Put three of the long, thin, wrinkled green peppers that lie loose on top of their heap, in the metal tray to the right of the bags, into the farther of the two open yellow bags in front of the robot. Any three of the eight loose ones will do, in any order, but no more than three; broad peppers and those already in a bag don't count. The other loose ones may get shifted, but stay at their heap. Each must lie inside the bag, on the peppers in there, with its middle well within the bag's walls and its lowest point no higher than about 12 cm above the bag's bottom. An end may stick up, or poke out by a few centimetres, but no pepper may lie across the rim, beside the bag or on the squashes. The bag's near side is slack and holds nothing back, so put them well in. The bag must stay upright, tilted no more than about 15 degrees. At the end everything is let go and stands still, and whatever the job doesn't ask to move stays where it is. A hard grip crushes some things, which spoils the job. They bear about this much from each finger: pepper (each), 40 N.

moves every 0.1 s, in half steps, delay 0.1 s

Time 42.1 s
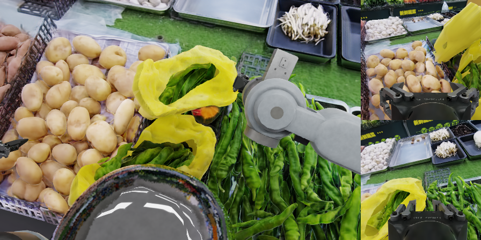C558 R540678387506571570592523469036e618634295 L402697368549560563579499439102e368662231

hold
hold
hold
hold
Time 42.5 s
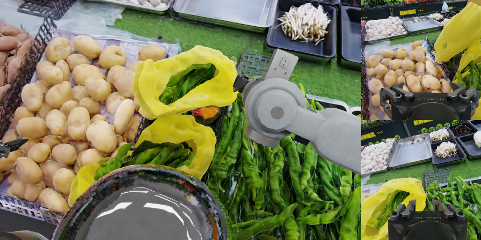C558 R540678387506571570592523469036e618634295 L402697368549560563579499439102e368662231

hold
hold
hold
hold
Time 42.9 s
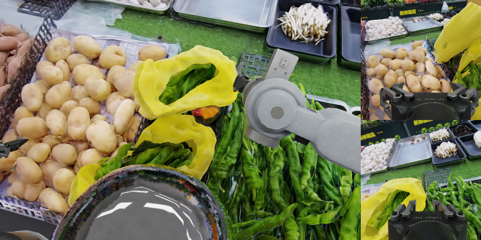C558 R540678387506571570592523469036e618634295 L402697368549560563579499439102e368662231

done
